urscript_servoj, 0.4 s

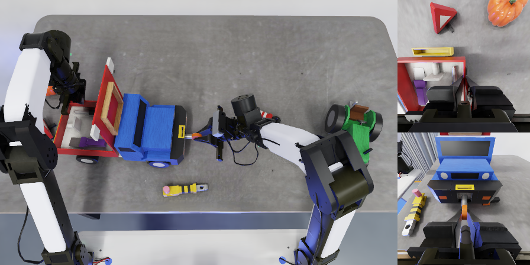R joints 25 111 60 1 -49 -44, 340 -10 55, 5 85 -53, 100 -6 -1, 10. L joints 4 128 122 -81 1 -82, 442 337 101, 0 0 -100, 100 -6 0, 4. Camera 9 -5 835, 41 -1 -91, -1 -100 1
servoj([0.4278, 1.9354, 1.0459, 0.0092, -0.8540, -0.7732]) # right
rq_move(227) # right
servoj([0.0771, 2.2421, 2.1308, -1.4143, 0.0101, -1.4320]) # left
rq_move(243) # left

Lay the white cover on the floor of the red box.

servoj([0.4322, 1.9825, 1.1268, -0.0821, -0.8937, -0.7141]) # right
rq_move(255) # right
servoj([0.0773, 2.2402, 2.1323, -1.4148, 0.0125, -1.4376]) # left
rq_move(255) # left
